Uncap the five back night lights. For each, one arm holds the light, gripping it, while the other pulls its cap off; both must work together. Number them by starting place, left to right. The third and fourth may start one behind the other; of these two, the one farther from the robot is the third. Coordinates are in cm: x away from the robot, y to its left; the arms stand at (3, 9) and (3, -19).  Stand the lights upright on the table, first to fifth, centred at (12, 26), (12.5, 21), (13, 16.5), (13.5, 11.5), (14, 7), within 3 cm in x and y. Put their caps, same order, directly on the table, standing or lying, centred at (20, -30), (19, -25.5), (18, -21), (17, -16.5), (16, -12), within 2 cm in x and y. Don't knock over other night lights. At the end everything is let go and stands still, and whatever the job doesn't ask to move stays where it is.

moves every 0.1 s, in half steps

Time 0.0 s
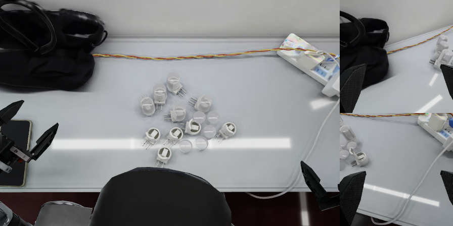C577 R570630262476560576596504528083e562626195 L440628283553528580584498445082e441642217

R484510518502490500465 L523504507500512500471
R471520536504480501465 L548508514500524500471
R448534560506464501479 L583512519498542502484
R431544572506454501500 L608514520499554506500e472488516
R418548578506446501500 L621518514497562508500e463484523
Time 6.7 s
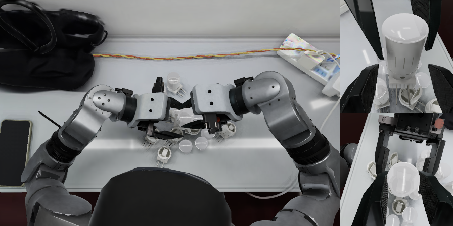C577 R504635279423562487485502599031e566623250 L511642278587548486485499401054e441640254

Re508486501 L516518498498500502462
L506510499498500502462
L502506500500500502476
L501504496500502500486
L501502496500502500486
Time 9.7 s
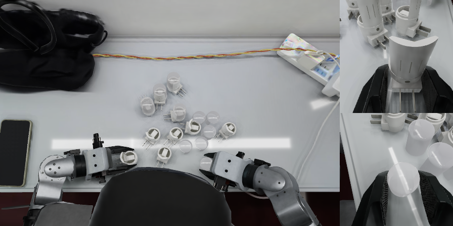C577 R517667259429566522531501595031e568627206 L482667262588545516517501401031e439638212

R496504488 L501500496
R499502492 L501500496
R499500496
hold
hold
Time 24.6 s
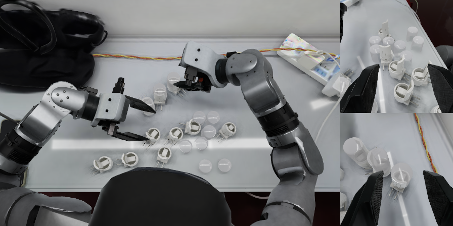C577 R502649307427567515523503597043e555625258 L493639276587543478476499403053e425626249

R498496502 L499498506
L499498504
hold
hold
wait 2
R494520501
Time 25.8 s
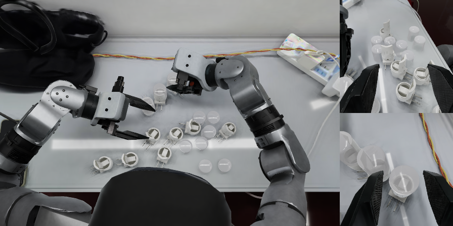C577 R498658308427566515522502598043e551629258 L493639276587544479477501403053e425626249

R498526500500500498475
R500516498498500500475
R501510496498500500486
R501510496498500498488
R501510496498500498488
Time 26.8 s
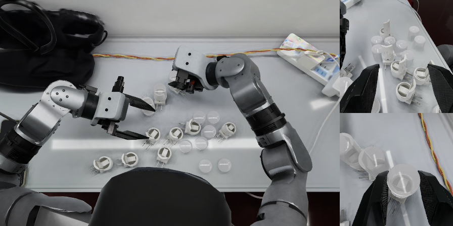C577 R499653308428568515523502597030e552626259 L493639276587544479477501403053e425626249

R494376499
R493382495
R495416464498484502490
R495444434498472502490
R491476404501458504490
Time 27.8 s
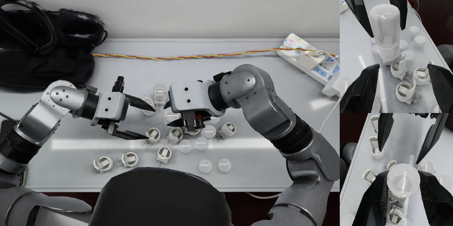C577 R497636280428567483480503598030e561621256 L493639276587544479477501403053e425626249

R496498458502482502490
R499496480500492502490
R499496496
R500496500
hold
R500496500
R500496500
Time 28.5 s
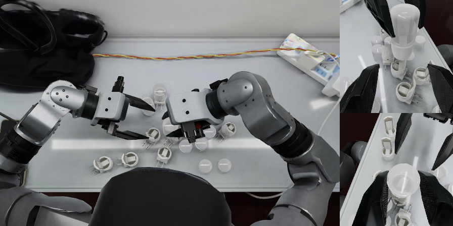C577 R496636274429566477472503596030e561622255 L493639276587544479477501403053e425626249

hold
hold
hold
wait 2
L520504495498500502500
L541510490499502504500
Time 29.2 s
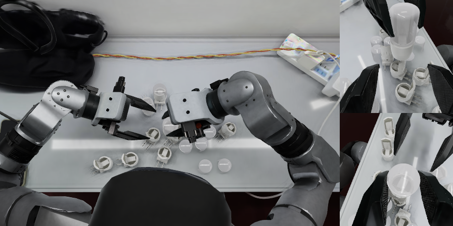C577 R496636274429566477472503596030e561622255 L493639276587544479476500403053e425626249

L556518484
L558526482
L546526484
Re508486501 L535520489
Re508486501 L519512493501500504463
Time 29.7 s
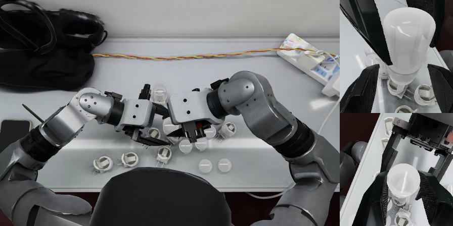C577 R496636274429566477472503596030e562621255 L504643273586545478476499403046e430630253

L510506497500500502463
L505502495500502502477
L505498495500502500486
L505498495500502500486
L503498495502502500486
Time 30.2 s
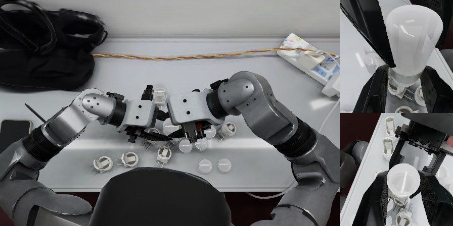C577 R496636274429566476472504596030e562620256 L505644273586547478476498403031e430631253

R498488502 L504498497
R498476502 L504498497
R500456502 L504498497
R500438502 L501502496
R504430499506500503490 L498506498
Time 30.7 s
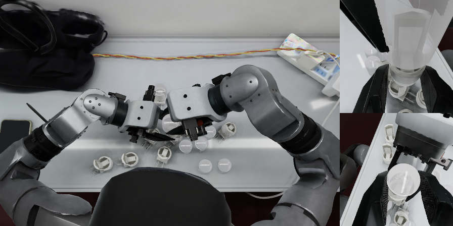C577 R496628275428566478472502596030e563617257 L506643273586546478475500403031e430630253

R517446494500504500490
R544476482496514499490 L478500499498492500490
R565498473498524500490e558494436 L459498495500484500490
R582520465498532500490e571504400 L430488489502472498490
R586524462500532500490 L414476487505464493490
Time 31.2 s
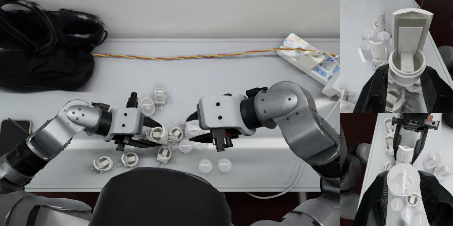C577 R507626271426567487487504599030e571614248 L498645271586548484484496401031e425628246

R588524462502532502490 L397470488507458493490
R588522466506532501490 L396462492513458492490
R588520468510532499490 L391460497516456496490
R591520474512532496490 L387462497516456498490
R590536478511532494490 L382474496514456500490e538486394
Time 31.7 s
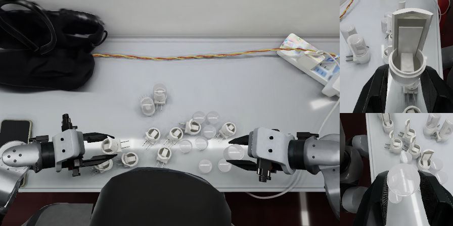C577 R528635262424564509517507598030e576616215 L472641266587545519522497403031e422616215

R586550482509530495490 L380486490510458501490e543496415
R569576487507522493490e473512433 L391520488506462501490
R549594487503512494490e478510459 L405552485502468502490
R523602489499504496490 L440588488500480502490
R507604491 L470614488496490503490
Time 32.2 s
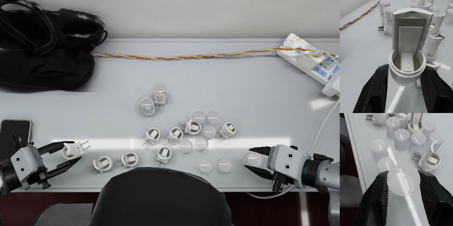C577 R539652261427565524532501595030e570622203 L453649266580542542545503411031e430622205

R500594488495498497490 L490612487494498503490
R498582486494496497490 L496602484494500503490
R498562484494496497490 L496576484494502503490
R498548486494496499490 L496558486494502503490e496512519
R500528486494498499490 L496534486494500503490e491498509
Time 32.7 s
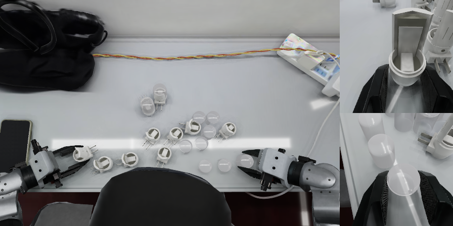C577 R539666261428566523531500595030e567628204 L453666265580544541544502410031e433632211

R498516488 L498516488
R498508488 L499504494
R498506488 L497502494
R498504488 L497500494
R498504488 L497500494
R499502490 L497500494
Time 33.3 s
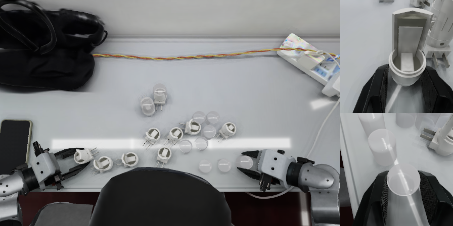C577 R539667260428566523531501595030e567628204 L453668264580544541545501411031e432631211

R499502494
R497500496
hold
hold
hold
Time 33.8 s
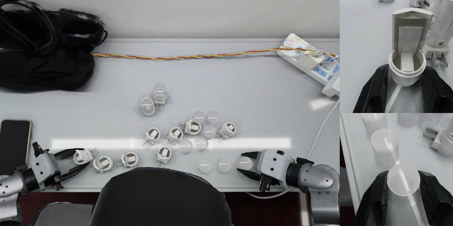C577 R539667260428566522531502595030e567628204 L453668264580544541545501411031e432631211

hold
R500500500500500500526 L500500500500500500514
R500500500500500500526 L500500500500500500512
R500500500500500500517 L500500500500500500509
hold
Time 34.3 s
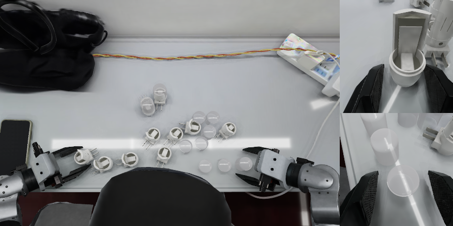C577 R539667260428566522531502595054e567628204 L453668264580544541545501411042e432631211

hold
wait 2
R502476500 L491486495
R504450499 L483470490
R495414509502496500500 L468442486
R485392520502492502500 L460422485
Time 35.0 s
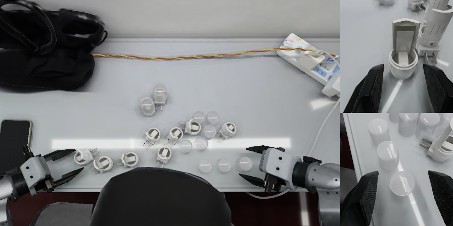C577 R540660259429567520530503595054e569624203 L450664262579545541546500411042e430628209

R454406545500482500493 L468412502506498501511e470430484
R430428566500476498493e538478604 L479410521508494503511e472428490
R413466572495470497500e524494634 L505422552513490506506
R408498567490470497500 L522432576515484510500
R409516571489470495500 L538450588516484514500
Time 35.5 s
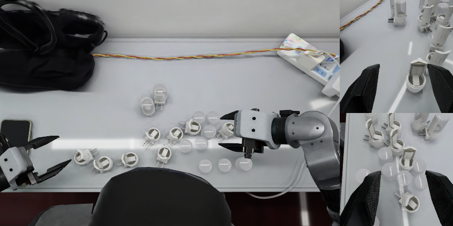C577 R522644275427568506506498600048e574621230 L448646268575547547550508414052e424613207

R415526574489472491500 L547462591514484514500
R419528575490470487500 L549472590512484516500
R418528580492470487500 L551476590511484519500
R422522583498470488500 L546480585509484519500
R427520585500472488500 L543480579508486517500e480510563
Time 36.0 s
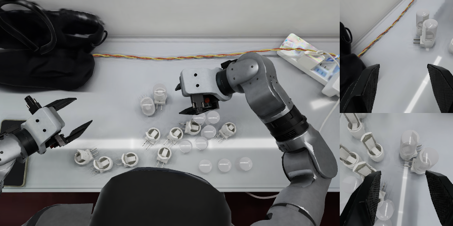C577 R501647292431571484480502598048e558622258 L460640287563551558556521420052e420610216

R443514568501476490500 L531486562506488511500e485510554
R461512558501484492500 L523492547503488510500
R484506534501492494500 L509500525501492506500
R494500519e482478515 L502498512
R501494510e501484506 L497496505
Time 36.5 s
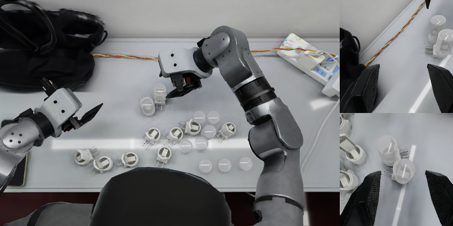C577 R495651300436574477471505596048e544618267 L464639294558553562559525423052e418611224

R493488507 L497494506
R493488507 L497494506
R493486507506498501500 L497494506
R495490507 L497494505
R497492505 L499496504
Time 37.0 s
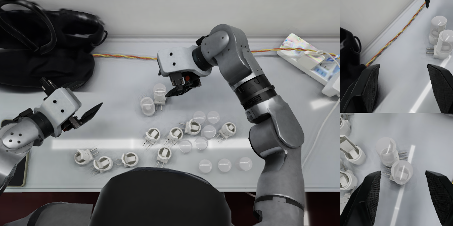C577 R494650300437574477470503595048e544616268 L464639295558553563560525424052e418611224

R498496502 L498496502
hold
hold
hold
hold
R494520497
